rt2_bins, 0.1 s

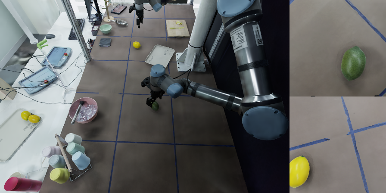R 491 -344 166, -2 1 -100, -27 -96 -1, 88. L 348 563 151, -2 1 -100, -71 -71 0, 88. Camera 404 1102 1017, 2 -56 -83, -100 -3 0

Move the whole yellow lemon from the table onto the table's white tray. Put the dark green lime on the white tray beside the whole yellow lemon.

0 130 144 122 128 128 123 0 127 124 123 127 127 120 0
